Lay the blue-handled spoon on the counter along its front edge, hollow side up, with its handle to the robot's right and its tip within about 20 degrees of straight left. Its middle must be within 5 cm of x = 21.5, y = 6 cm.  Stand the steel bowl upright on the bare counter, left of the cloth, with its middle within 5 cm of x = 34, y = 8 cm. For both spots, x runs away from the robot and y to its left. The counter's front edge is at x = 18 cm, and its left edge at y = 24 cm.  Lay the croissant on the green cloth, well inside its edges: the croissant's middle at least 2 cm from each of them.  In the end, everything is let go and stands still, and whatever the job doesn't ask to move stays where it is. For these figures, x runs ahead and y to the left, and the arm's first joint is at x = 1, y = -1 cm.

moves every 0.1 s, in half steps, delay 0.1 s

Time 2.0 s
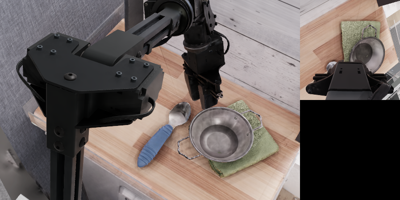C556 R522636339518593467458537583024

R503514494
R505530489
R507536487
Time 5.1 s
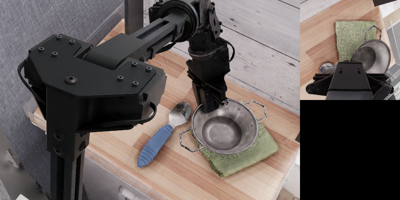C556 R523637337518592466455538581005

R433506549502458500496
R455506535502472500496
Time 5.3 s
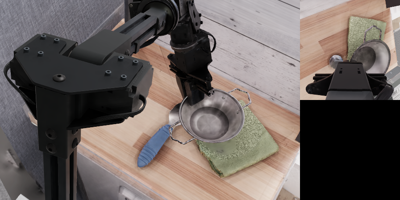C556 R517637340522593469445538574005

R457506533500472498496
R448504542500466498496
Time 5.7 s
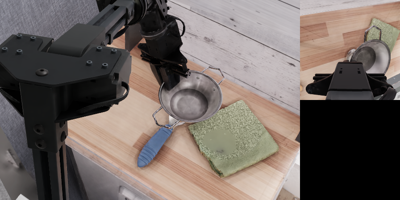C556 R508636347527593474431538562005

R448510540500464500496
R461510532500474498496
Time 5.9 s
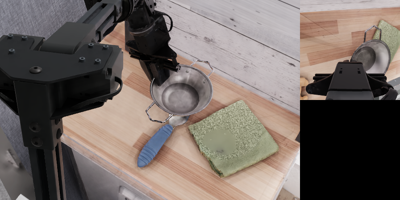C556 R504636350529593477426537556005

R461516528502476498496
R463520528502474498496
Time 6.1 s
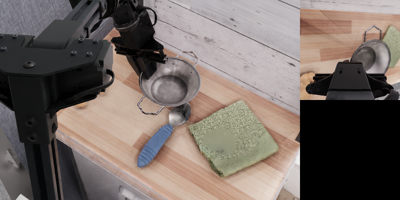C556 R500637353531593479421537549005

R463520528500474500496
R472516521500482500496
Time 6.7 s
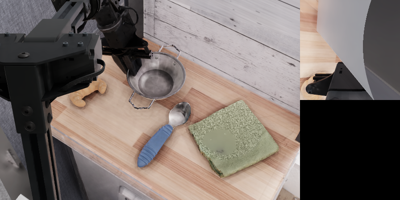C556 R494641357533593484415537538005

R491520507
R493518507
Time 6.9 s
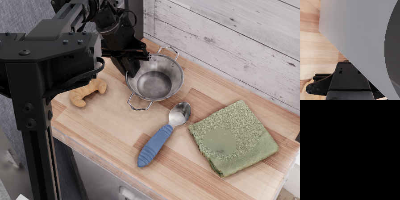C556 R494643358533593484415537538005

R493520507
R493518507
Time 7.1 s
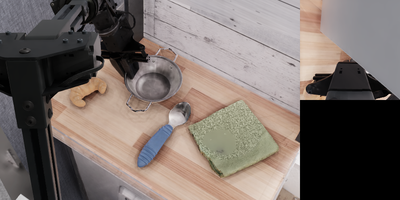C556 R493644358533593484415537538005

R496512504
R498506504
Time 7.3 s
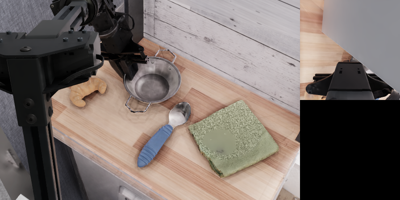C556 R493646358533593484415537538005

R496506504
R496504504
R498504504
R498504504
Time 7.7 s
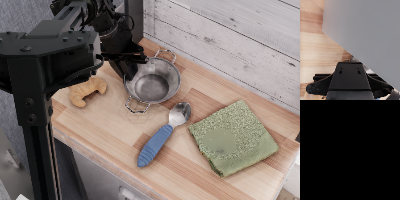C556 R493646358533593484415537538005

R496504502
R498504502
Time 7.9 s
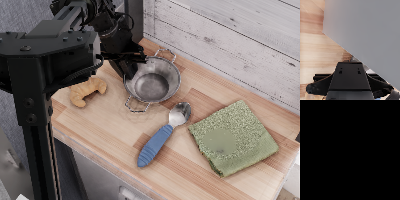C556 R493646359534593484415537538005

hold
hold
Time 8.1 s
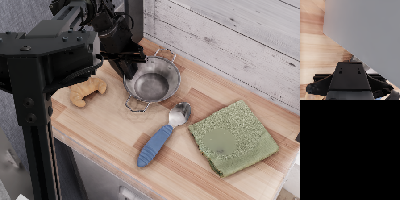C556 R493646359534593485415537538005

R500502500500500500522
R500502498498500500522
R500502498498500498516
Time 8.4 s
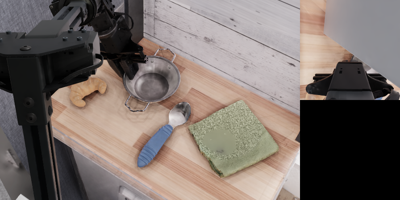C556 R493646359534593485415537538016

hold
hold
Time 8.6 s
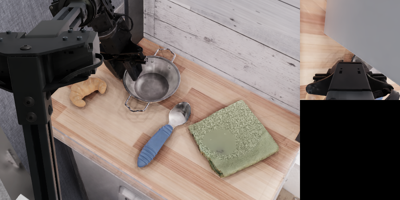C556 R492646359534593485415537538025

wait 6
R490476501502504504500
R478454500503508508500
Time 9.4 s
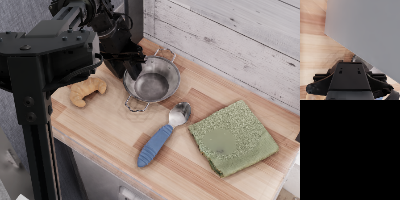C556 R493646359534593485415538538025

R465454496507518513531
R457464492514528521531
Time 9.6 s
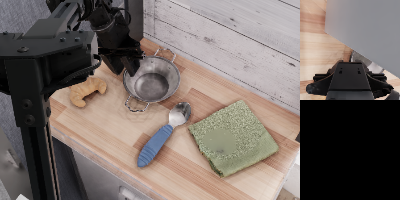C556 R491642359532594484416535542031

R454480487514530523519
R456488481512530521500
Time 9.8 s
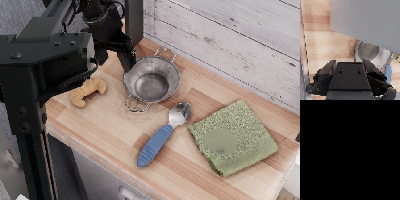C556 R486639359523596487419527552054

R470494487507516513500
R475496491509512511500
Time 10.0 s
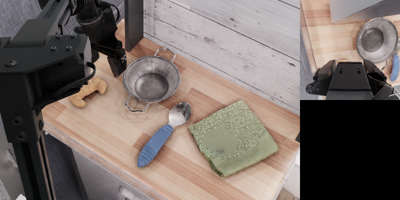C556 R483638357517598488423520561055

R470502487511518513500
R470502485509518511500
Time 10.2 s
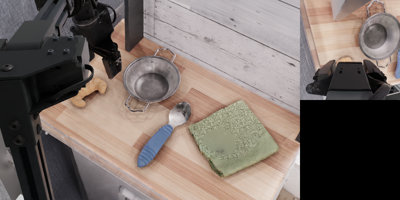C556 R480638356513599491426516565055

R479500490505510510500
R483502492505508508500
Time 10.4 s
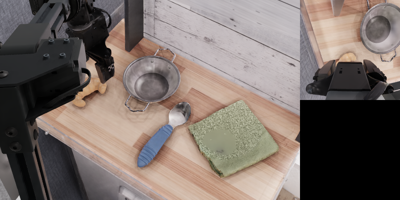C556 R478638355509599493429512569055

R485506494507510507500
R485508492507512507500
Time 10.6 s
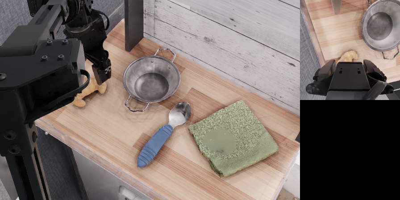C556 R477639355507600494431509572055

R483506492507510507500
R483506492507510507500
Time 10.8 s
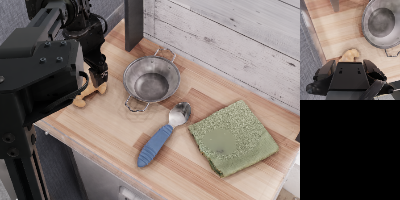C556 R475640354505600497433506574055

R485504492507510507500
R491502495503506506500
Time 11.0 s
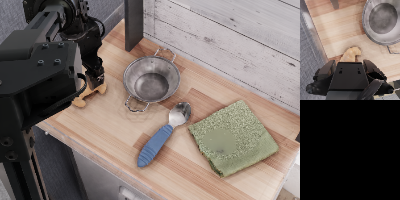C556 R474640354503600499436503577055

R494500497
R496500496
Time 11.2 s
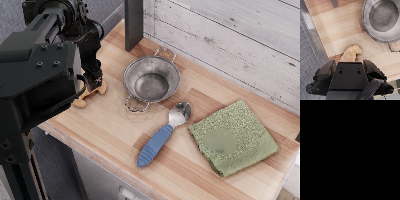C556 R474641354502600500437502577055

hold
R496500498
R496500498
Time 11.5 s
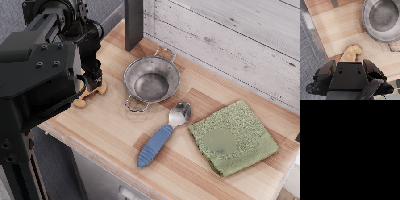C556 R473641354502600500437501578055

hold
hold
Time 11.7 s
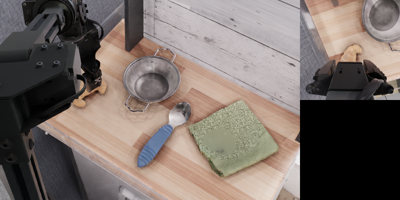C556 R473641354501600500437501578055

hold
R500518498
R500538498
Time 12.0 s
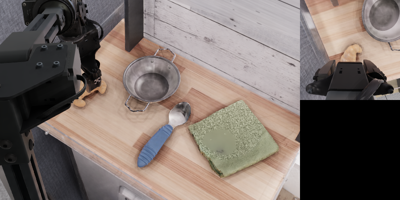C556 R473641354501600500437501578055

R500542496
R500540496
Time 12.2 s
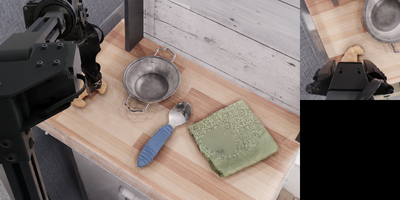C556 R473643354501600502437499578055

R500532498
R500526498
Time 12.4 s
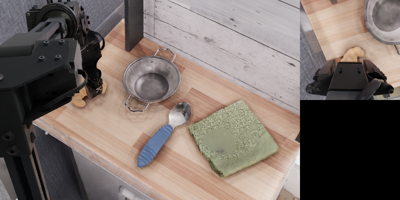C556 R473647354501600501437500578055

R500518498498500498494
R500510500500498500494
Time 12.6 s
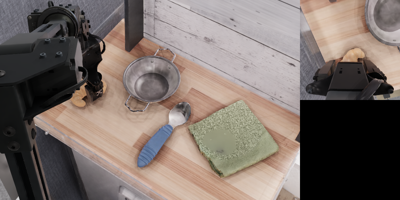C556 R473648353501600501438500578054

R500506500500498500487
R502504500498500500487
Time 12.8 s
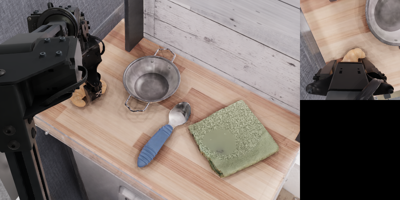C556 R473649354501600501438499578048

R500504500498498500487
R500504498498498500487
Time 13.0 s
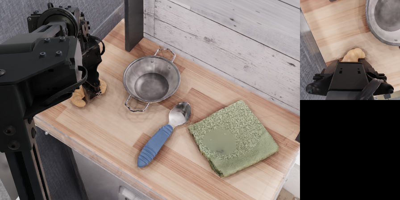C556 R473649353501600501438500578039

R500502500500500500487
R502502500500500500487
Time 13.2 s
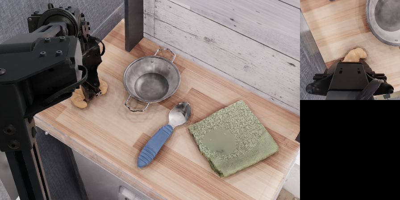C556 R473649353501600501437500578033

R500502500500500500487
R500502500500500500487
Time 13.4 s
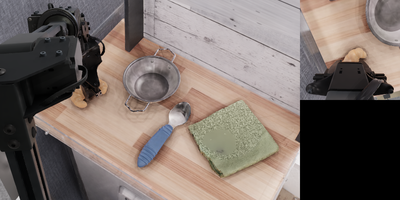C556 R473649353501600501437500578031

R500500500500500500494
R500500500500500500494
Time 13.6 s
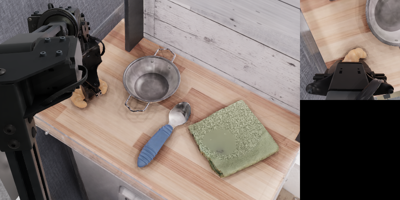C556 R473649353501600501437500578031

R500482500500500500494
R500464502500500500504
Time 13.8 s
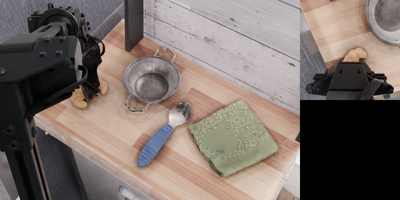C556 R473649353501600501437500578031

R500450502
R501444506
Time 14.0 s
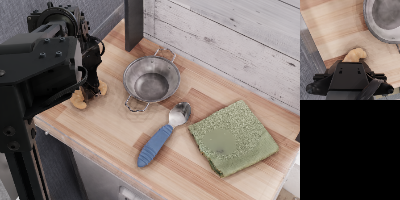C556 R473647352501600499437502578031

R503462506
R502480504
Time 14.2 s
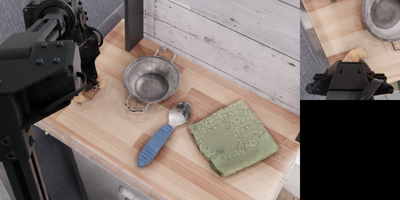C556 R473643353501600499437501578031

R502492500
R502492502
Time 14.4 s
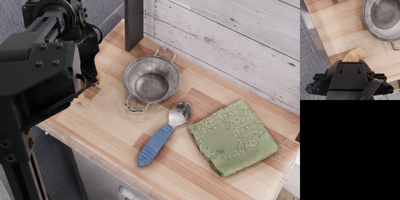C556 R473642353501600500437500578031

R502494502
R502492502
R500494500
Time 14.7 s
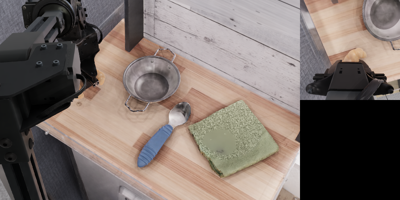C556 R473642353501600500437500578031

hold
hold
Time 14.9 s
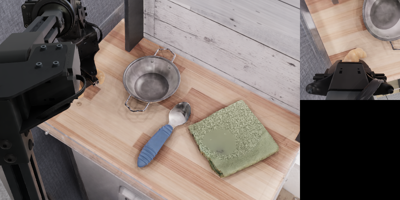C556 R473641353501600500437500578031

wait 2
R523488492
R544480481
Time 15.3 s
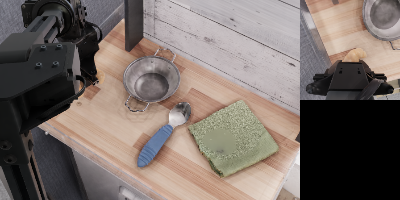C556 R473641353500600500437500577031

R564482477
R575492470
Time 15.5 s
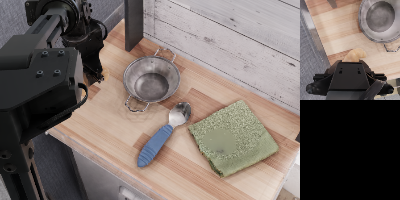C556 R476638352500600501435499576031

R575498468
R575498472
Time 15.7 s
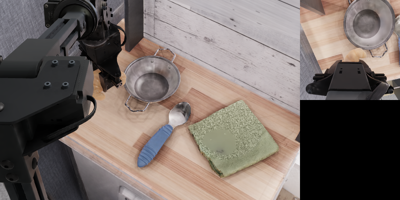C556 R483637349501600501435500576031

R577500472
R577502470
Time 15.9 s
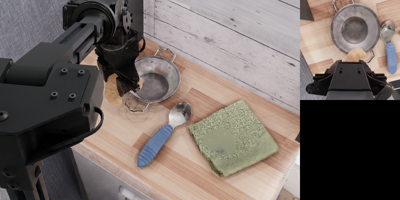C556 R490637346500600500435500576031

R548502481
R550502481
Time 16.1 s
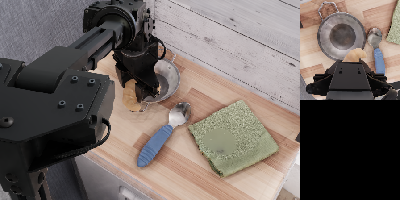C556 R497637344500600500436501577031

R562502475
R575504470
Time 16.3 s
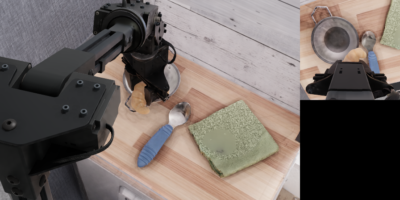C556 R501637342500600499435501576031

R550504481
R550504481
